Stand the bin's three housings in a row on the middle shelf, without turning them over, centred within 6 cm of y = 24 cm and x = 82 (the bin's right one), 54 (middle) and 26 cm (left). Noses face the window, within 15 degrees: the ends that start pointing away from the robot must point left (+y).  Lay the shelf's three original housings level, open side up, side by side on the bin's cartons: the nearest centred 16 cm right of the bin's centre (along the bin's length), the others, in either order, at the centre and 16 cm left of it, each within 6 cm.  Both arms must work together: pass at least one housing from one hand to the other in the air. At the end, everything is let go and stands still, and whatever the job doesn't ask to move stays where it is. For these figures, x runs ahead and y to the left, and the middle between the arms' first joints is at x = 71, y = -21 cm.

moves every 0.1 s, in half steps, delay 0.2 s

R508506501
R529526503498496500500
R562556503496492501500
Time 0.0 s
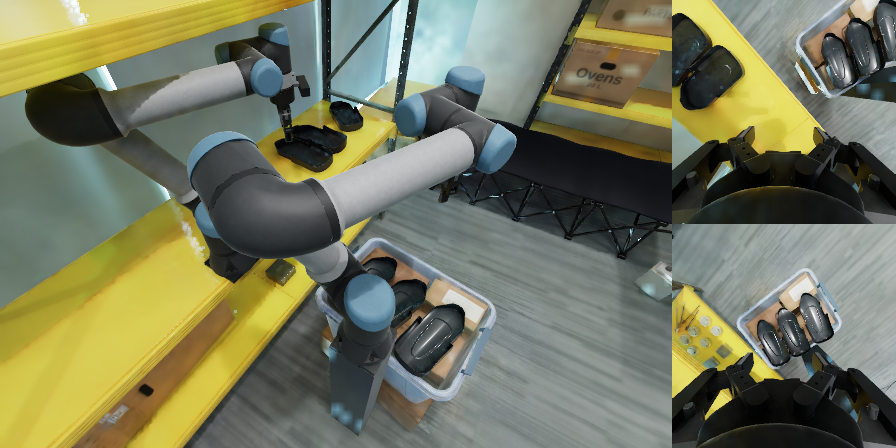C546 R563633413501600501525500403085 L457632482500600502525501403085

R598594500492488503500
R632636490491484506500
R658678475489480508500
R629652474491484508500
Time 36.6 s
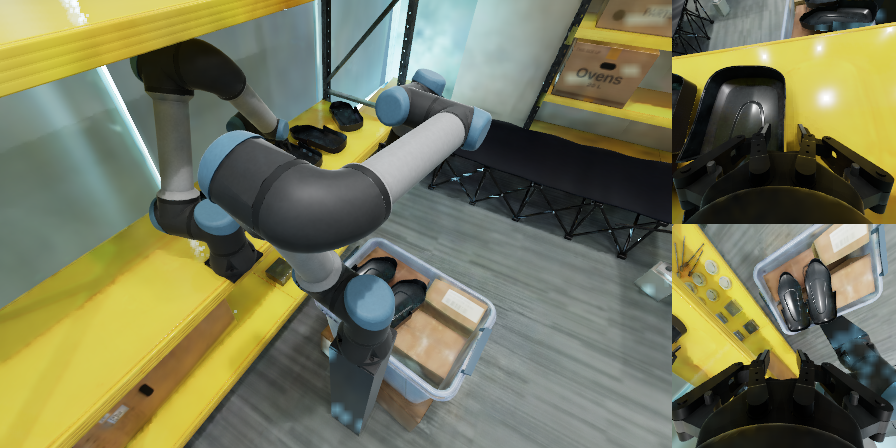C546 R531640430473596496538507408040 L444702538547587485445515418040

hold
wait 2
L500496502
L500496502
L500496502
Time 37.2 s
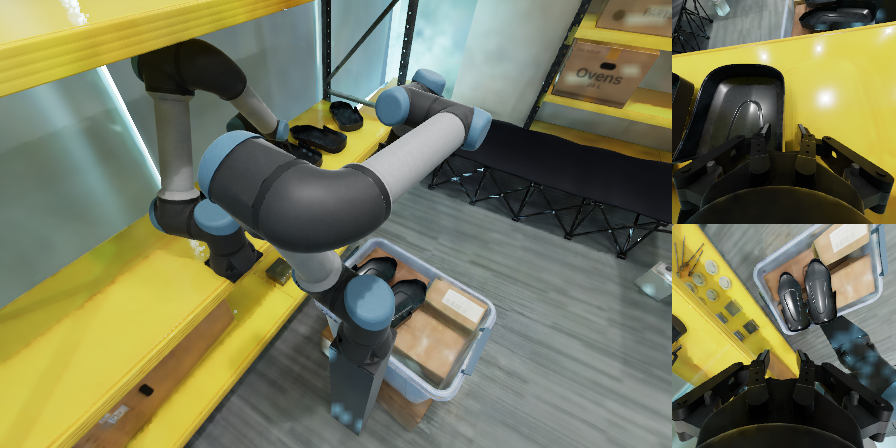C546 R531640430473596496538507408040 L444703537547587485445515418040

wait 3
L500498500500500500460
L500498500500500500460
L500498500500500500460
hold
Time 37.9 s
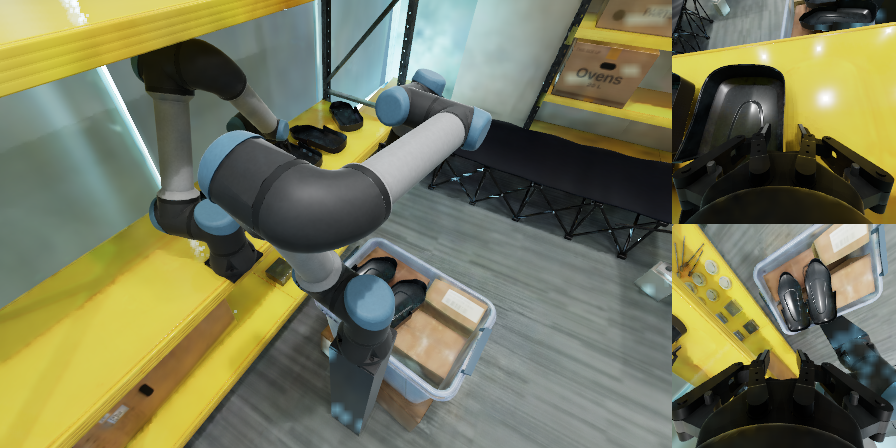C546 R531640430473596496538507408040 L444702538547587485445515418040

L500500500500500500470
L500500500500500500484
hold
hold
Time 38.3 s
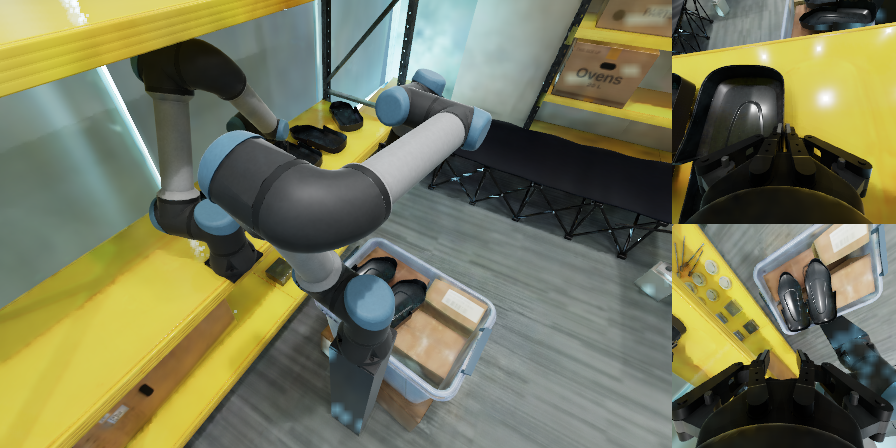C546 R531640430473596496538507408040 L444702538547587485445515418004

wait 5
L500476500
L500450502
L509412502500504500496
L517382505
L544370508500510500496
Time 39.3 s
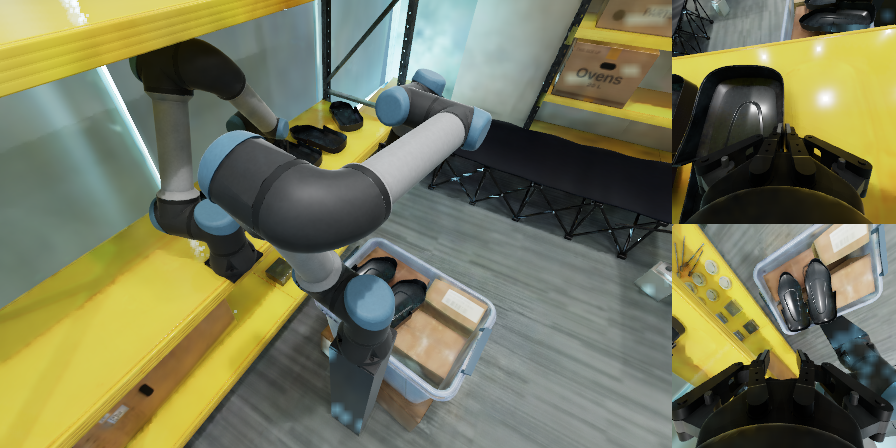C546 R531640430473596496538507408040 L444700538547587485445515418004

L567368512500512500496
L594376513500518500496
L612384514500520500496
L624390512500522500496
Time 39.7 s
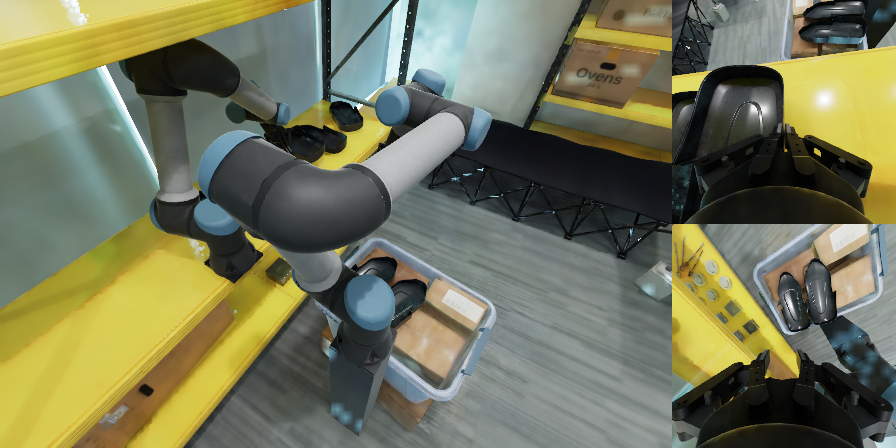C546 R531640430473596496538507408040 L448685539546587483443515419004

L632396510500522500496
L635398505500522500496
L636400501500522500496
L606424499500516500496
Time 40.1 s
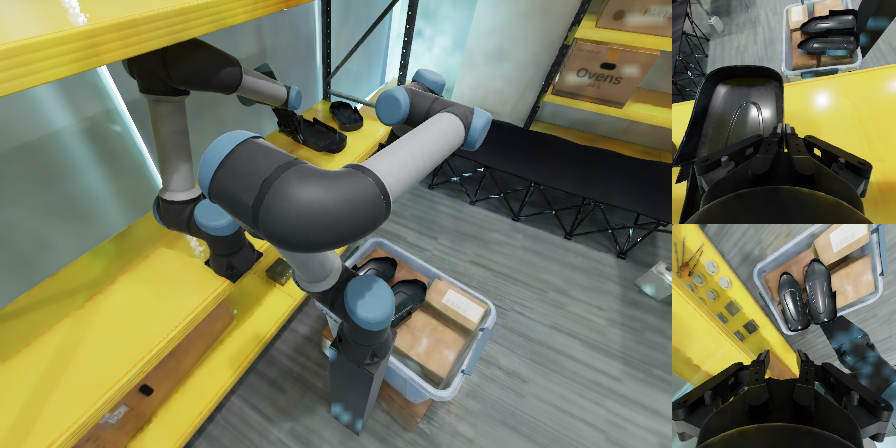C546 R531640430473596496538507408040 L462672541544587479436515425004

L573448499500512500496
L542470498500506500496
L522486498
L510494498
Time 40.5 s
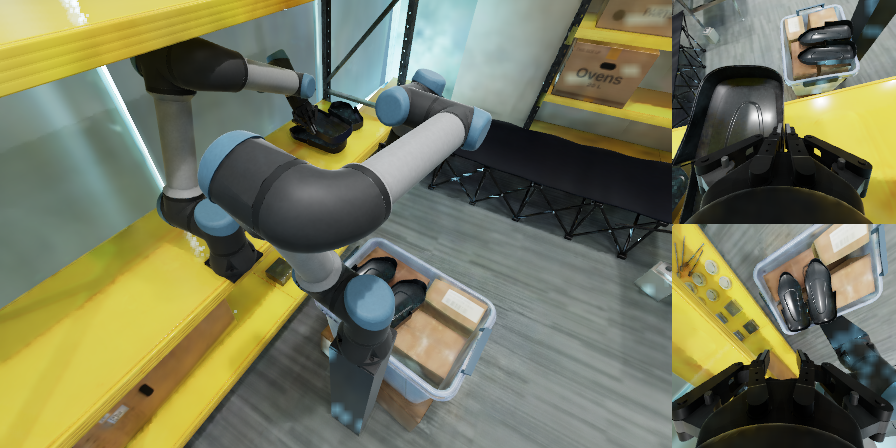C546 R531640430473596496538507408040 L475663541543587476430515430004

L506498499
hold
hold
hold
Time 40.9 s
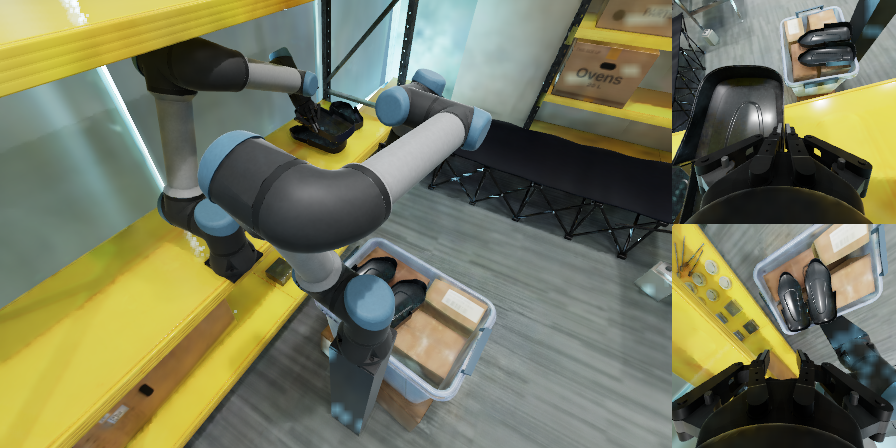C546 R531640430473596496538507408040 L477661541542587476430515431004

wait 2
R502504502
R506518509500498498500
R510536521
R514562534499494494500
R517590546501492494500
R516616556501490492500
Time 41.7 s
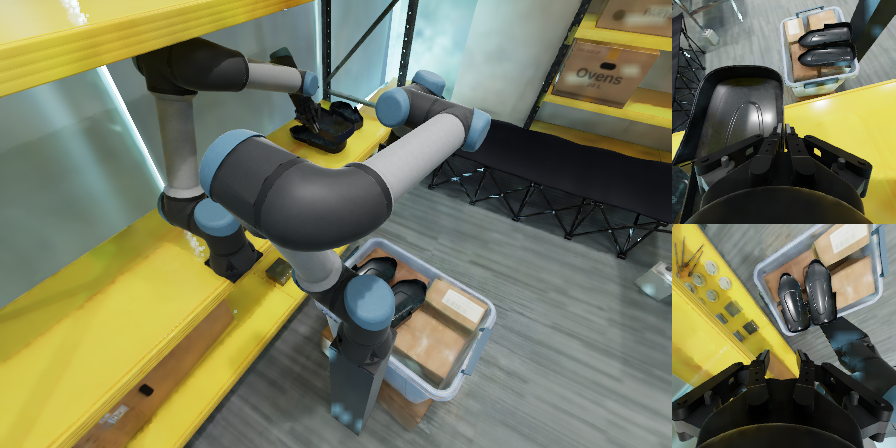C546 R531642431474596496539507408040 L477661541542587476430515430004

R516642562500488490500
R510664565500486490500
R502684565500484488500
R491700561502482487500
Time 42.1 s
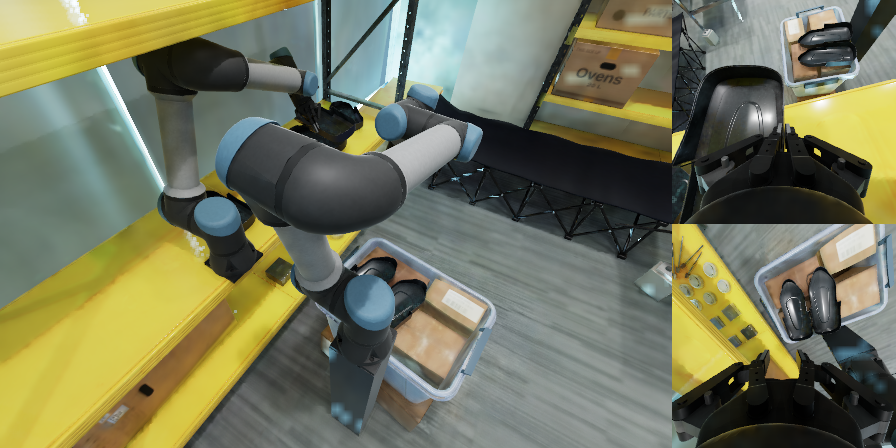C546 R533654438477597496542506410040 L477661541542587476430515430004

R479710553501482486500
R466718539501480486500
R456718524503480485500
R445716508503480485500
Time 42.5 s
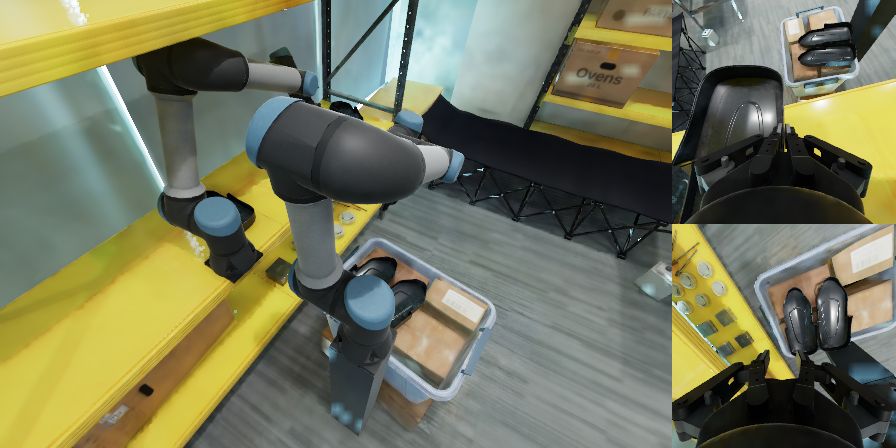C546 R533677445483598495549504413040 L477661541543587476430515430004

R437708491503480485500
R431696476503480485500
R428680462503480485500
R426664451503482485500
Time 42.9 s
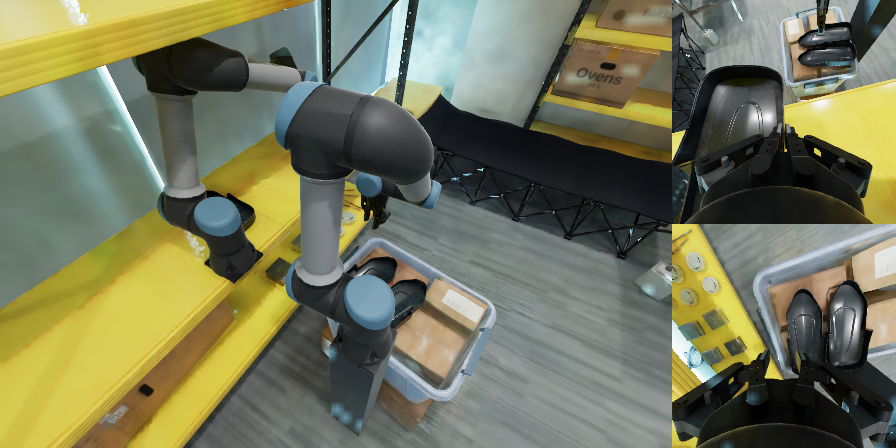C546 R528703447489599495556501417040 L477661541542587476430515430004

R428644442506482487500
R431626437506484487500
R437606436504486489500
R446586439504488489500
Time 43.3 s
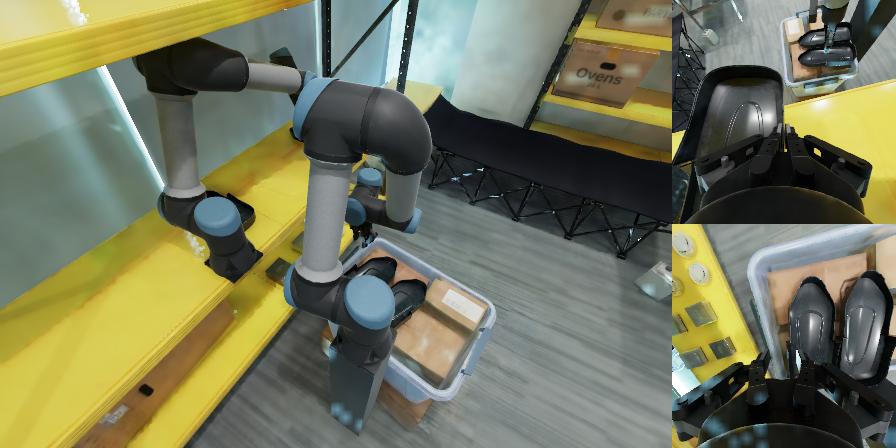C546 R519723442496600496562499422040 L477661541542587476430515430004

R453568444502490491500
R463552452503492493500
R473536464501494496500
R483522477
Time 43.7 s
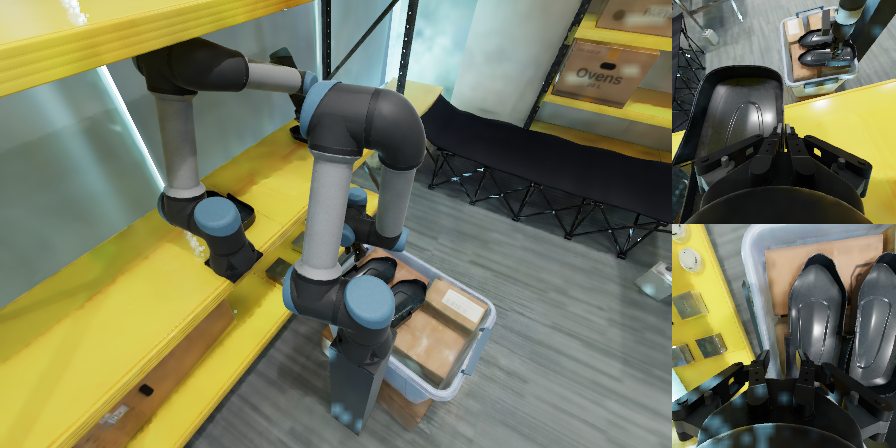C546 R512734435501600498566498425040 L477661541542587476430515430004

R489514486
R495508493
R497504496
R498502498
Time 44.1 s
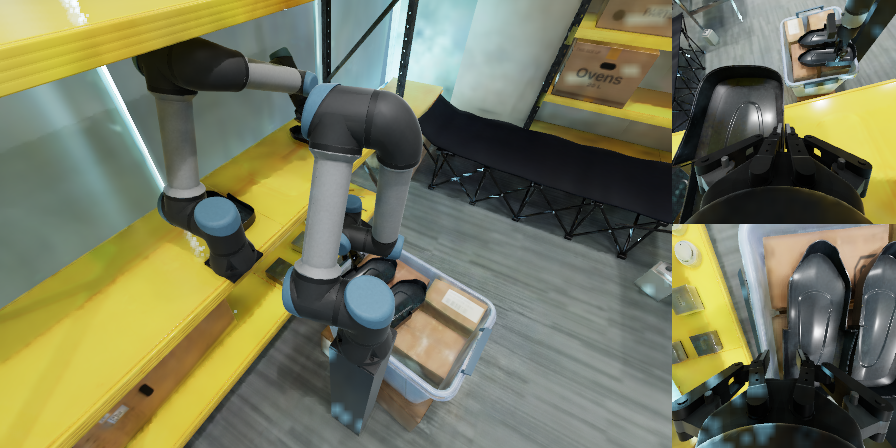C546 R510737432502600498567497426040 L477661541542587476430515430004

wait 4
R500522502
R503570504495498497500
R504620501493496495500
R504634497491496496500
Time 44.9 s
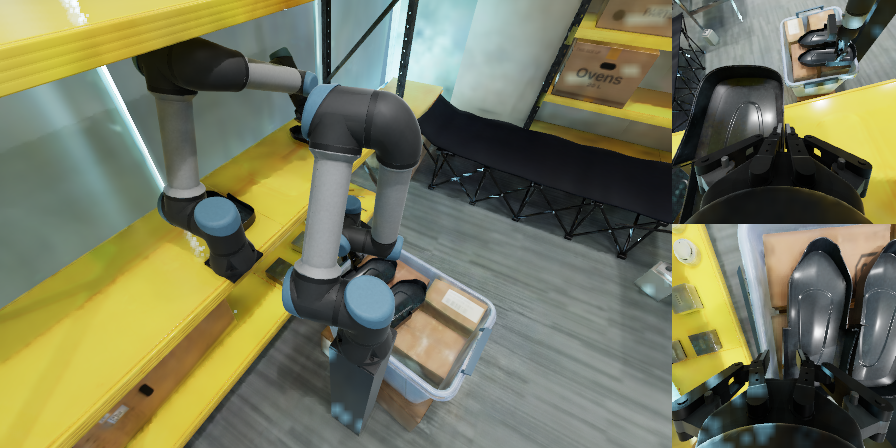C546 R510739432502600498568497426040 L477661541542587476430515430004

R502608498493498497500
R502574498
R500540500
R500520502
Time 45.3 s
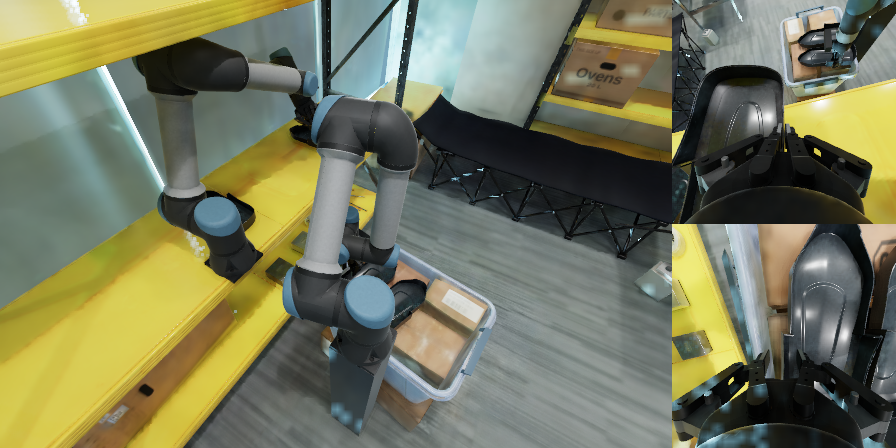C546 R510752431504600495569494428040 L477661541542587476430515430004

R500508502
R502504502
hold
hold
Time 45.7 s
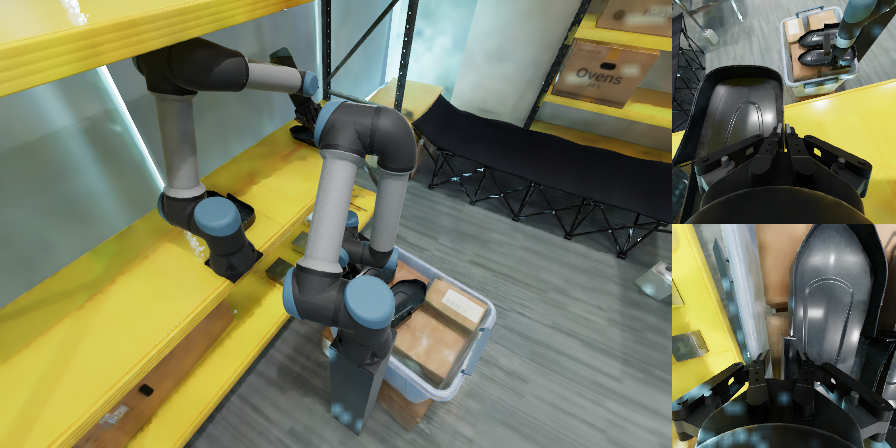C546 R510756431504600494569493428040 L477661541542587476430515430004

hold
hold
hold
R500498500500500500460
R500498500500500500460
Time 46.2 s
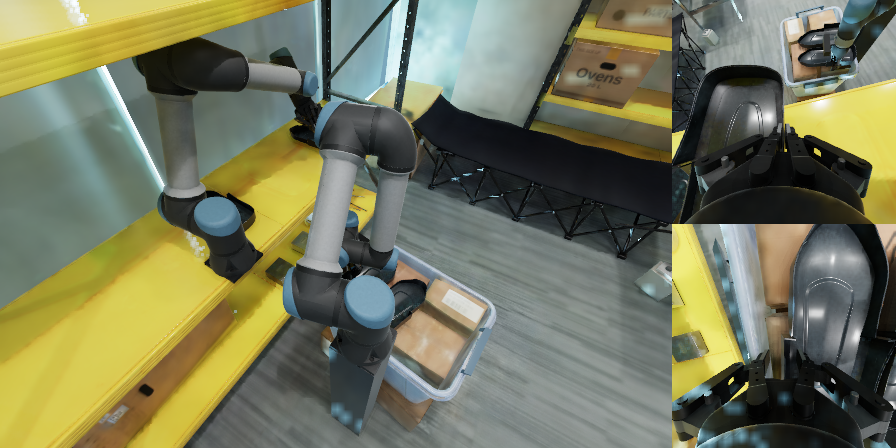C546 R510756431504600494569493428040 L477661541542587476430515430004

R500498500500500500460
hold
R500498500500500500467
R500500500500500500480
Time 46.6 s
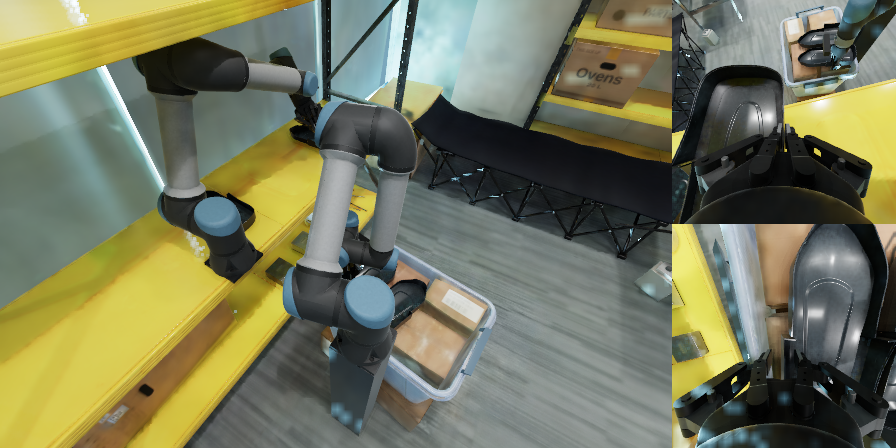C546 R510756431504600494569493428027 L477661541542587476430515430004

R500500500500500500491
R500500500500500500491
R500500500500500500491
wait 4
R498472500
R498444500500498498491
R477406496500492498492
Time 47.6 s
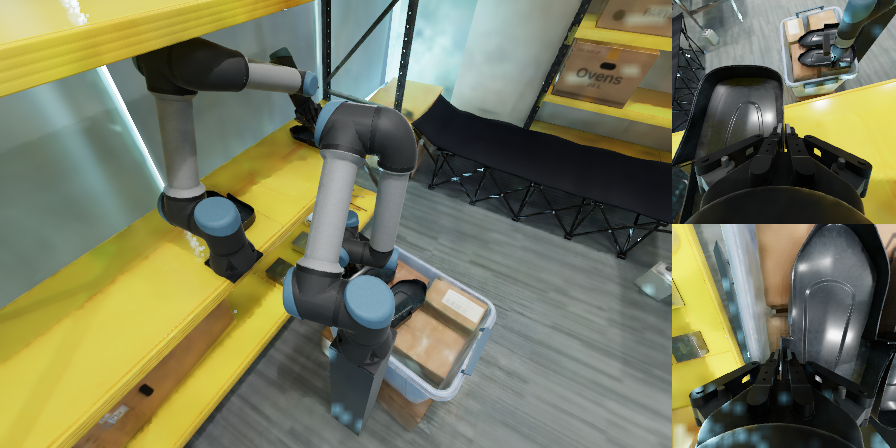C546 R510756431504600494569493428008 L477661541542587476430515430004

R456378492500486498494
R423366482500478500494
R397364472500472500494
R381368461500468500494
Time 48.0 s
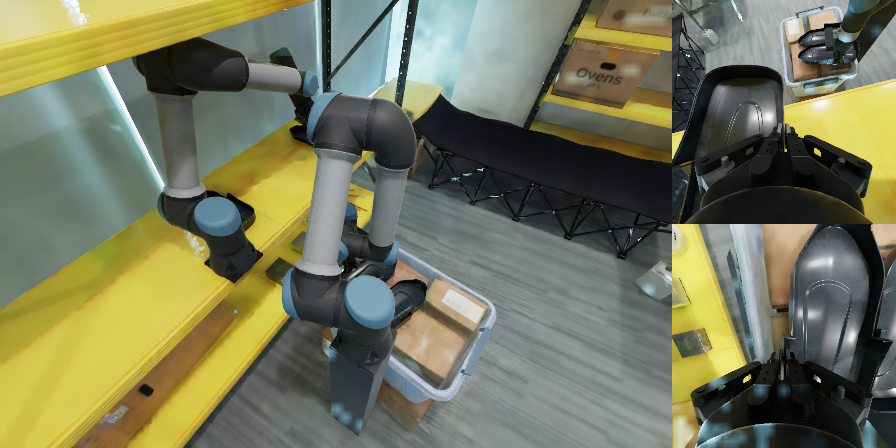C546 R508746431505600494570493429006 L477661541542587476430515430004

R402400465500474500494
R397404460500472500494
R396402452500470500494
R386394444500468500494
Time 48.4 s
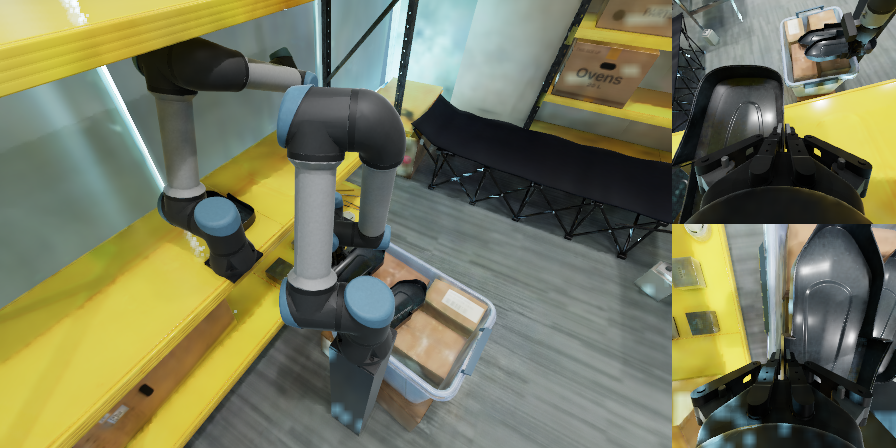C546 R496731428505600495578492438006 L477661541542587476430515430004

R380386433500464500494
R406410444500472500494
R406408440500470500494
R406404434500470500494
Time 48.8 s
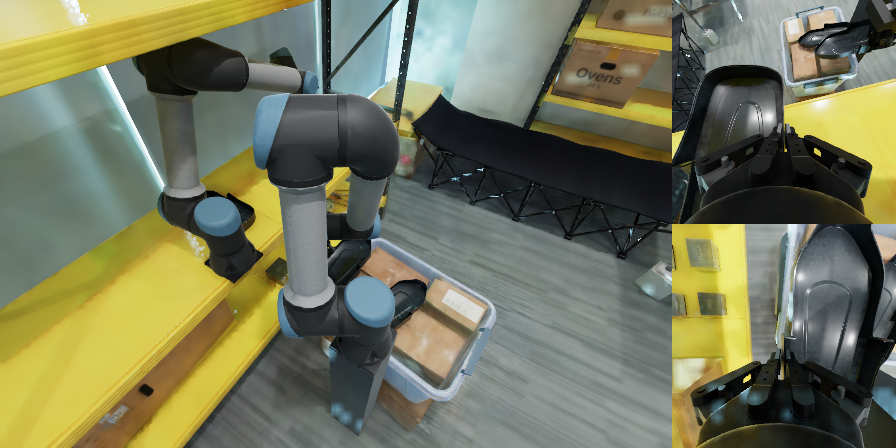C546 R483719422506600495585492449006 L477661541542587476430515430004

R399392425500466500494
R395382416500464500494
R418406432500472502494
R419404425500470502494
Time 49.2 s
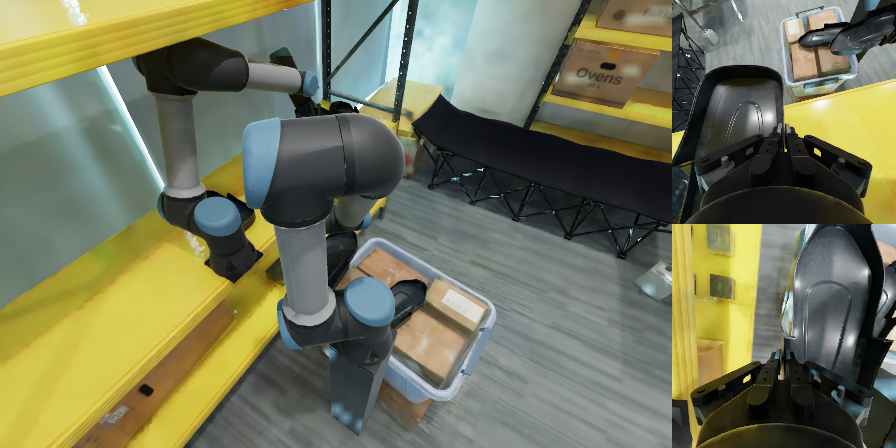C546 R472708414507600496591492460006 L477661541542587476430515430004

R422400419500470502494
R418390407500466502494
R416380396502464500494
R436406416502472500494
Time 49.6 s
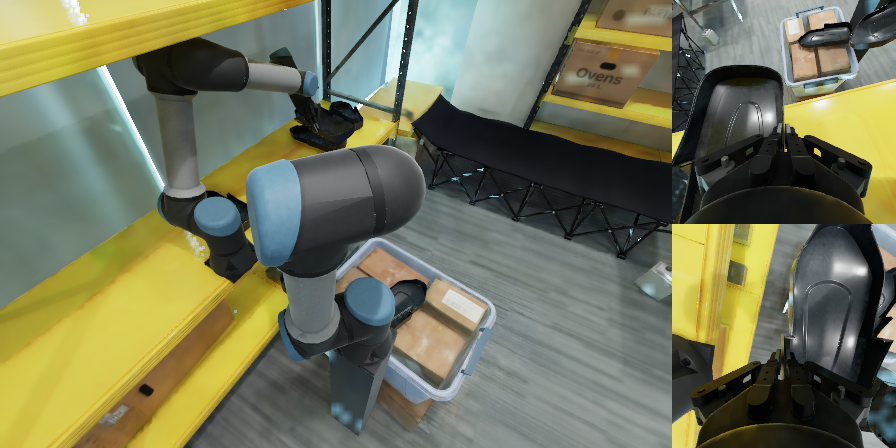C546 R462696405507600496596492472006 L477661541542587476430515430004

R439402412502470500494
R442398407500470500494
R440388395500466500494
R442378383500462500494
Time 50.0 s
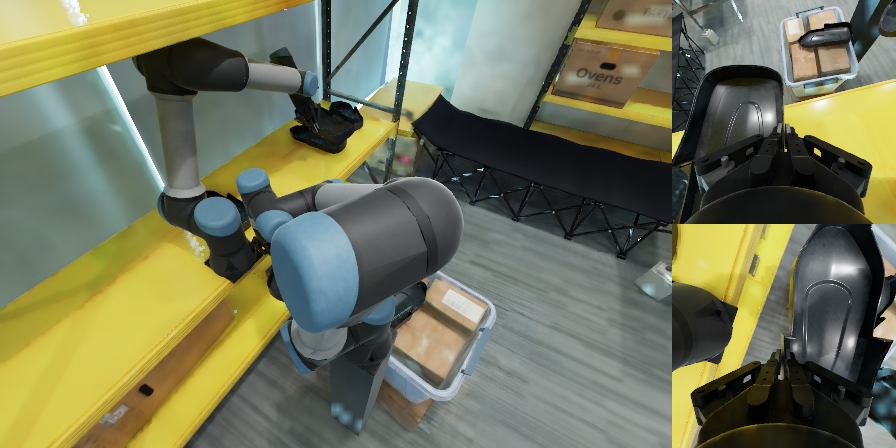C546 R453684394508600498599492485006 L477661541542587476430515430004

R456404406500470502494
R459400402500470502494
R464398395500470502494
R464386385500466502494
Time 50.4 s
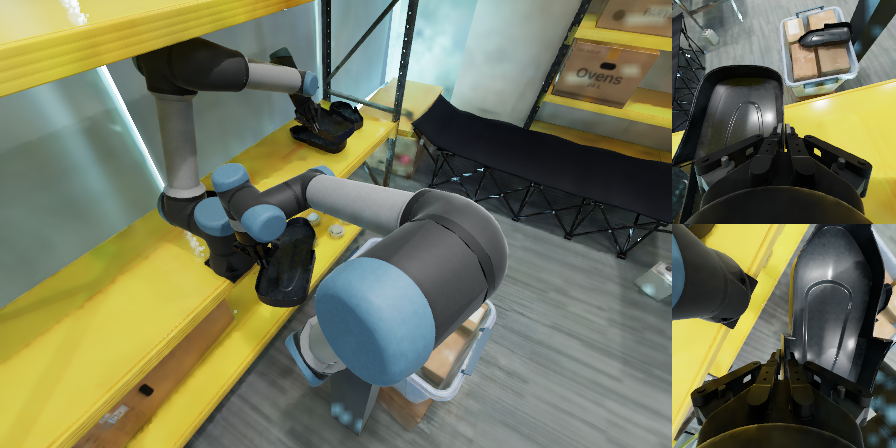C546 R447671381508600499600492499006 L477661541542587476430515430004

R468376372500462500494
R477402398500470500494
R481400396500470500494
R488396392500468502494
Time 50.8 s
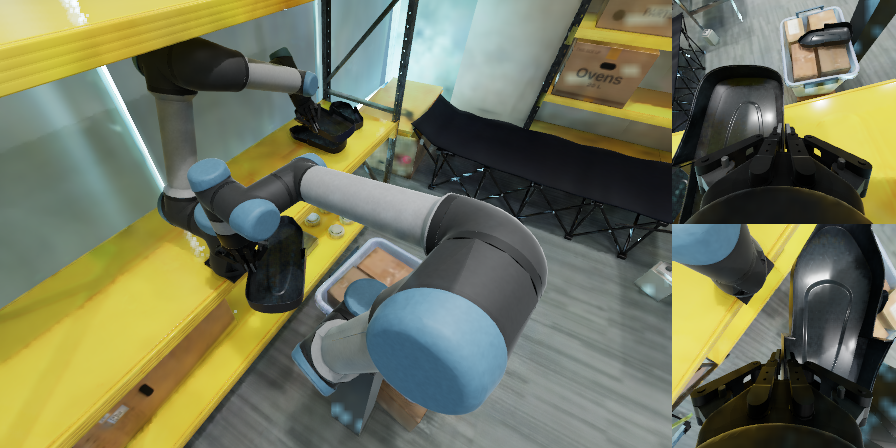C546 R443658368508600500599492512006 L477661541542587476430515430004

R490386382500466502494
R494406403500472502494
R497432431500480502494
R499460460500488500494
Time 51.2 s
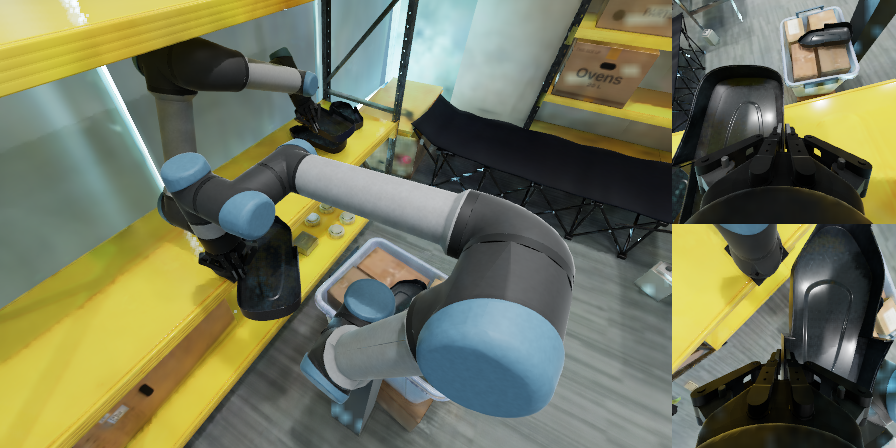C546 R441646355508600501596492525006 L477661541542587476430515430004

R498478480
R498488490
R497492494
R497496496
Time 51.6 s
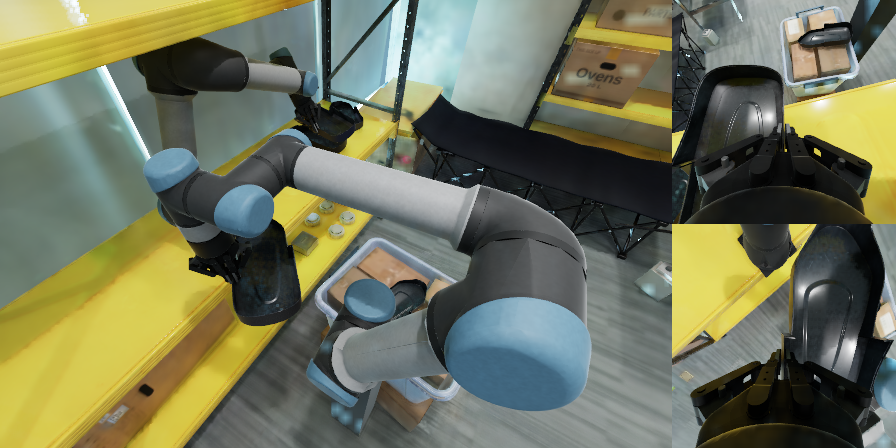C546 R441640349508600501595492532006 L477661541542587476430515430004

hold
hold
hold
hold
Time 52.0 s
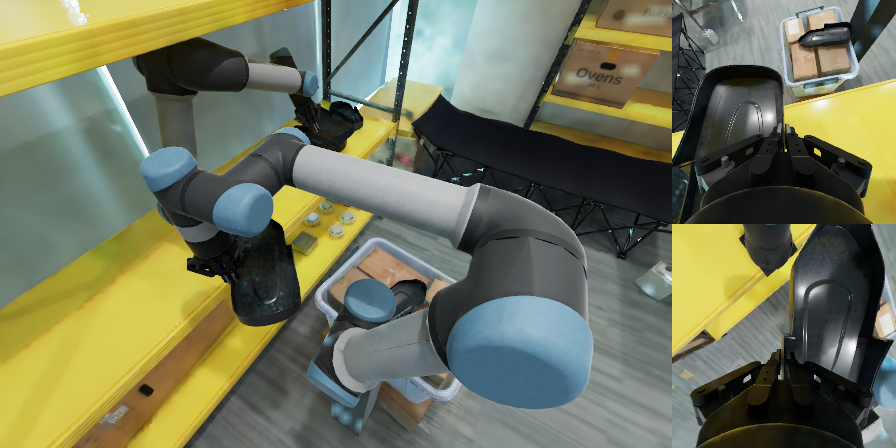C546 R441639348508600501594492532006 L477661541542587476430515430004

hold
R494500503
R477494508500498502494
R450484513500492502494
R412474520502486502494
R373468526502480502494
R332466529502474500494
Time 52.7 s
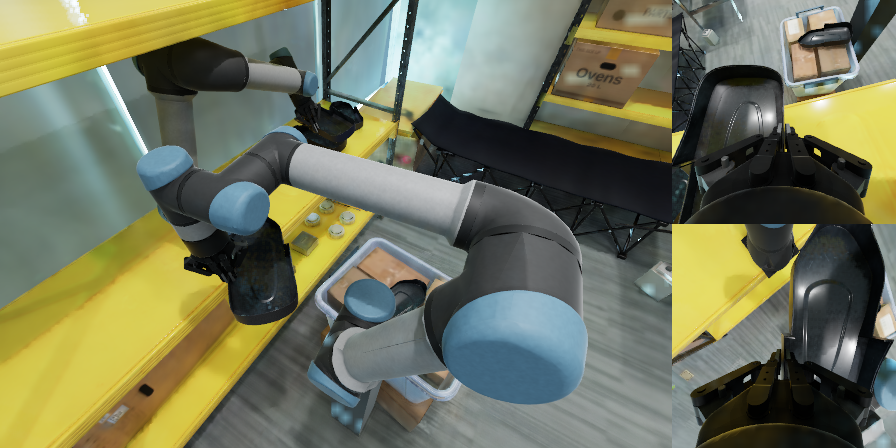C546 R438639349507600501594493533006 L477661541542587476430515430004

R294474528502468500494
R256486525500464502494
R226508516500460502494
R282514508500470502494
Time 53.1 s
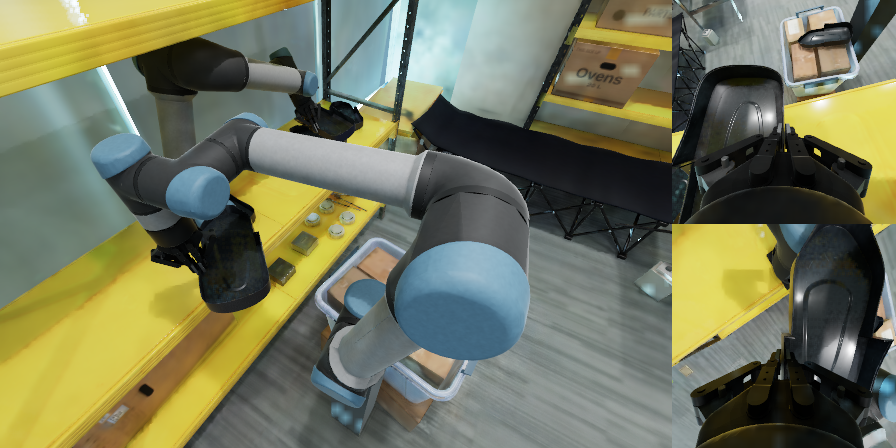C546 R420635352507600503590492542006 L477661541542587476430515430004

R264536497500468502494
R249562483502466502494
R299554482502472500494
R274580469502468502494
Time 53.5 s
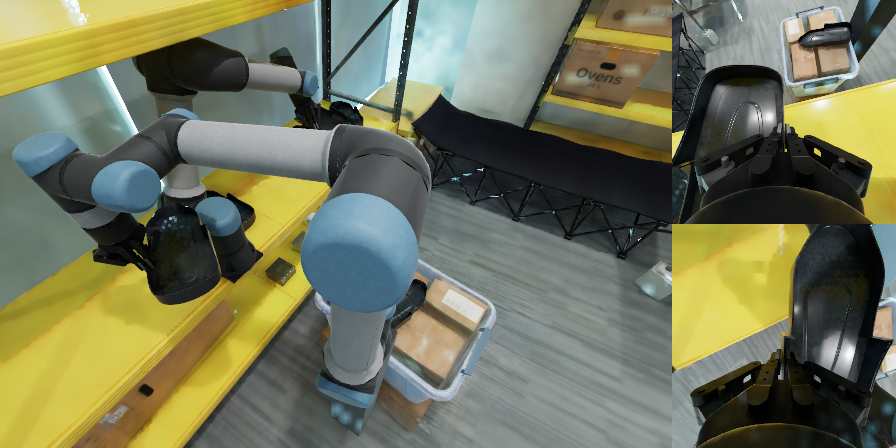C546 R391636354506600504584493554006 L477661541542587476430515430004

R261608451502464502494
R309594456500472502494
R294622441500468500494
R291646425500466500494
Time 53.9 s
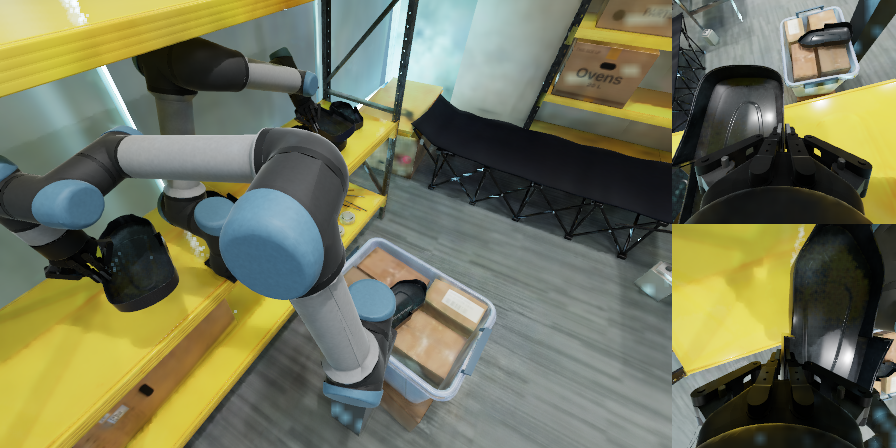C546 R364645351505600505576493565006 L477661541542587476430515430004

R336622437502472500494
R331646421502470502494
R337660412502470502494
R339678402502470502494
